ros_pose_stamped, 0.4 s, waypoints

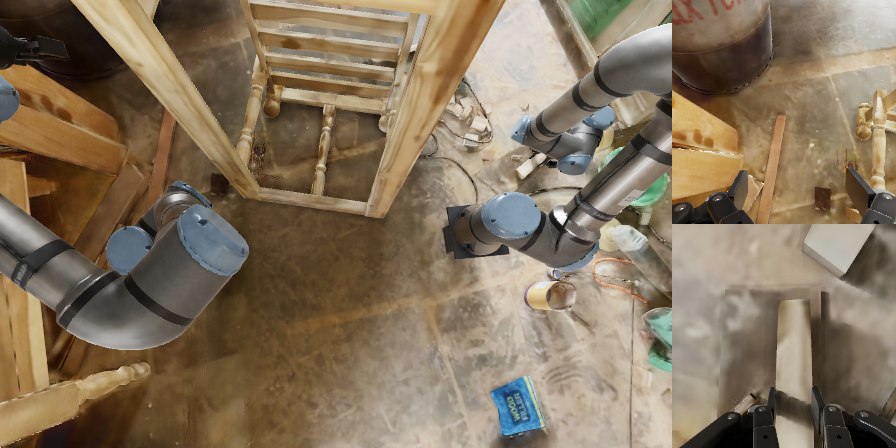R 256 -778 41, 0 0 -100, -83 -55 0, 34. L 378 522 605, 48 -1 -88, 0 -100 2, 88. Camera -151 -25 1229, 20 -1 -98, -10 -100 -1
right_pose: {position: {x: 0.2559, y: -0.7781, z: 0.0407}, orientation: {x: -0.881, y: 0.474, z: 0.002, w: 0.001}}
right_gripper: {position: 0.0343}
left_pose: {position: {x: 0.3785, y: 0.5219, z: 0.6047}, orientation: {x: 0.969, y: 0.004, z: 0.245, w: 0.008}}
left_gripper: {position: 0.0876}

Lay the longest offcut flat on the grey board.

right_pose: {position: {x: 0.2558, y: -0.7788, z: 0.0338}, orientation: {x: -0.882, y: 0.471, z: 0.002, w: 0.001}}
right_gripper: {position: 0.0453}
